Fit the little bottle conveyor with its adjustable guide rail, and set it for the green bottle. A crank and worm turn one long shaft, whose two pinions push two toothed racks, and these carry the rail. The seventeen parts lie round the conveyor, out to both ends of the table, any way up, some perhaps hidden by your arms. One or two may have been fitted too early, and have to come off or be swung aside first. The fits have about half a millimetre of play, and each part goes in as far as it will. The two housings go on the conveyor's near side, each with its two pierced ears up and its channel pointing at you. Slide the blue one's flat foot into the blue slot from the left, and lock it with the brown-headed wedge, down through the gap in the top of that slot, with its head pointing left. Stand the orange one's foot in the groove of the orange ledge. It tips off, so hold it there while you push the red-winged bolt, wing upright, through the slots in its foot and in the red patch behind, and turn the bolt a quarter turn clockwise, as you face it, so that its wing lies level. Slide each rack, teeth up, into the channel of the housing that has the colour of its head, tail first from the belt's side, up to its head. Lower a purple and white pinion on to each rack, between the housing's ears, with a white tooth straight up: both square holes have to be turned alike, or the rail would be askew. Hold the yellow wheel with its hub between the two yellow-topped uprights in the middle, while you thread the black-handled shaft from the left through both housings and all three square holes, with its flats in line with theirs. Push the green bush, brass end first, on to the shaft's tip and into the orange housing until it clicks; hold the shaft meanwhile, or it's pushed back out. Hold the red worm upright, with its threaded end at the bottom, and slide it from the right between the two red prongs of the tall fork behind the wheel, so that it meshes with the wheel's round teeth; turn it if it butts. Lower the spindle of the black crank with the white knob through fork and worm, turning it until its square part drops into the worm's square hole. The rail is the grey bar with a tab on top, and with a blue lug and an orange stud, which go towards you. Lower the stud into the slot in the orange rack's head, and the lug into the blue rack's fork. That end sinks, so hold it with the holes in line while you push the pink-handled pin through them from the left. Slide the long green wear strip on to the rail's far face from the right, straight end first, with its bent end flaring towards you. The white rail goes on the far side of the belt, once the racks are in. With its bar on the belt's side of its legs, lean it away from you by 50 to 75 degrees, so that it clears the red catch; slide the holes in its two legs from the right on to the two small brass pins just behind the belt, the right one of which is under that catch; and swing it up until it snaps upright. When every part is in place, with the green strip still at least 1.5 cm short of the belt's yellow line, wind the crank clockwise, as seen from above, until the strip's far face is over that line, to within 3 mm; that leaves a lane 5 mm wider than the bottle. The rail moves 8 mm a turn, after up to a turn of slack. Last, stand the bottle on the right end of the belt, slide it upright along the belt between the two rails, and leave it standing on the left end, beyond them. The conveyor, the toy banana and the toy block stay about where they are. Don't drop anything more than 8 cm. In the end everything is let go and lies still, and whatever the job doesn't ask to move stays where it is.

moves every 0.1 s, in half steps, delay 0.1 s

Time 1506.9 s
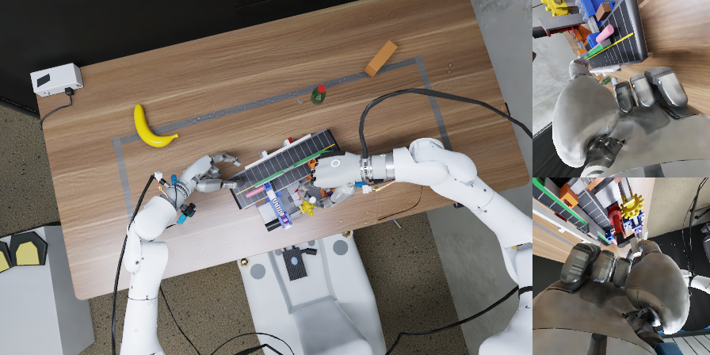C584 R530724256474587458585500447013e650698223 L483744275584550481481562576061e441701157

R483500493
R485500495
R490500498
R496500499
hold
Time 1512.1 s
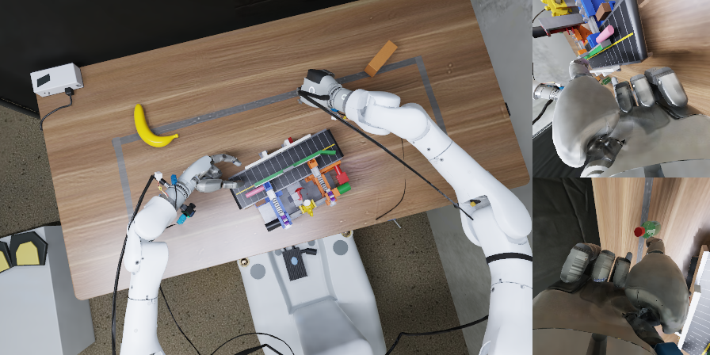C584 R539750336531581549584500446041e621688246 L483744275584550481481562576061e441701157

R502514513502500498500
R502510511
R500512508502498498500
R502514509
R500512508
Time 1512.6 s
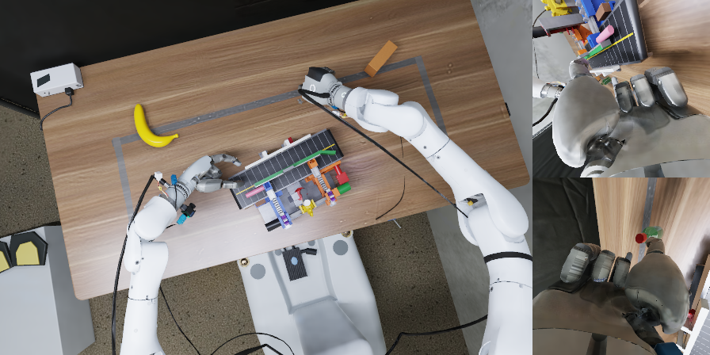C584 R540753339532580551584500446041e619688246 L483744275584550481481562576061e441701157

R499508504502500498500
R498504502
R496502497
R498502498
R498502498
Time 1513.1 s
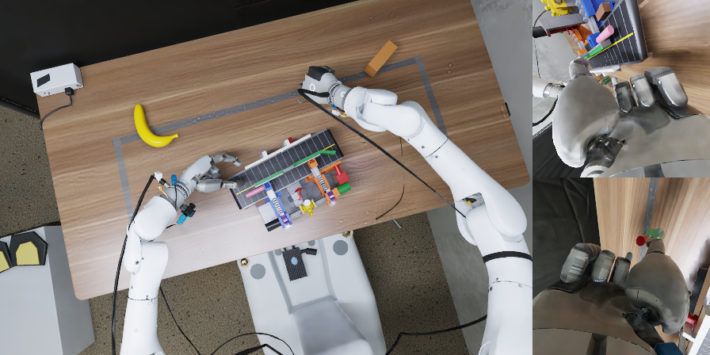C584 R540754340532579552584500446041e618688246 L483744275584550481481562576061e441701157

R498502498
R498502498
R498502498
R498502498
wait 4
R502510502500502500500
R505520507500504500500
R507524507498506500500
R507520505
R503512505
R505510507
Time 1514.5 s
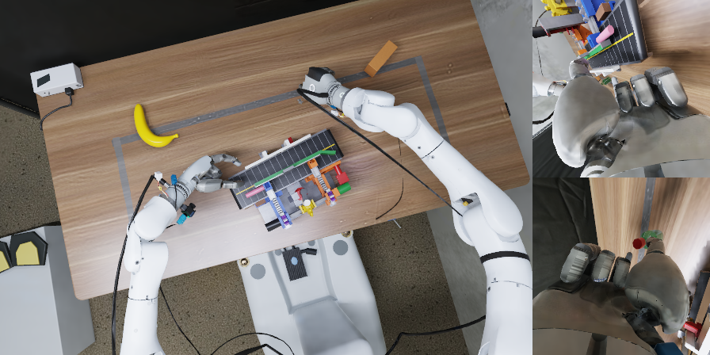C584 R541758341534580550583500444041e617689246 L483744275584550481481562576061e441701157

R506512509
R508512510
R506508509
R503504505500502500460
R502500502500502500460
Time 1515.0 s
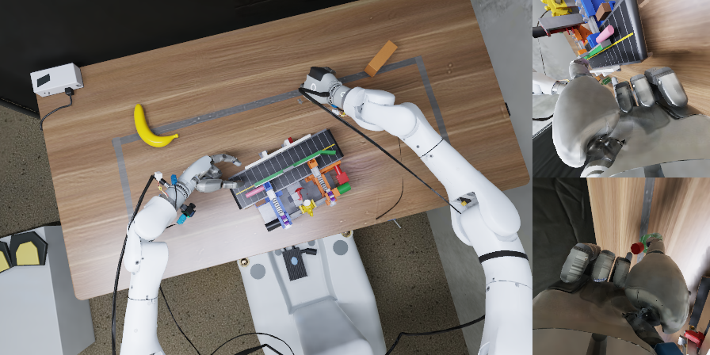C584 R542761343534580550583500444030e616689246 L483744275584550481481562576061e441701157

R500498502500502500483
R500498502500502500483
R500498502500502502483
hold
hold
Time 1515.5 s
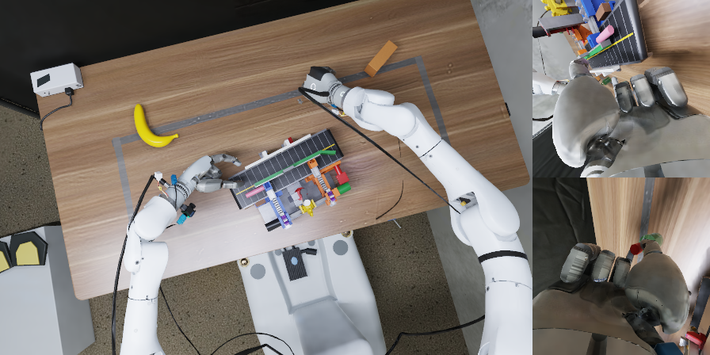C584 R542761343534580550582500443019e617688246 L483744275584550481481562576061e441701157

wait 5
R500468498500498500490
R501438496
R502408480502482500490
R504398460504468501490
R510400449504462501490
R510404447502462500490
